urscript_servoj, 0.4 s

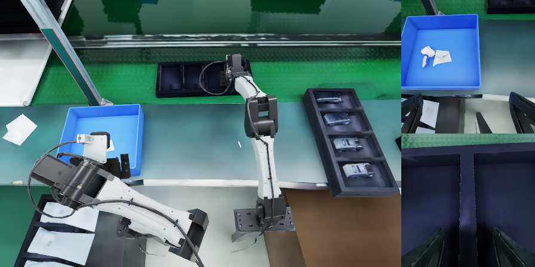R joints 6 152 128 -21 3 5, 670 -150 29, 71 1 -70, 0 -100 -2, 54. L joints 66 43 63 -84 38 55, 148 284 257, 71 6 -70, 5 -100 -4, 98. Camera -127 36 859, 50 -3 -86, -5 -100 1
servoj([0.1074, 2.6499, 2.2268, -0.3598, 0.0599, 0.0919]) # right
rq_move(114) # right
servoj([1.1520, 0.7579, 1.1077, -1.4614, 0.6684, 0.9512]) # left
rq_move(0) # left

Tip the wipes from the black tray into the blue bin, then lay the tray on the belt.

servoj([0.1037, 2.6758, 2.2055, -0.3633, 0.0727, 0.0870]) # right
rq_move(89) # right
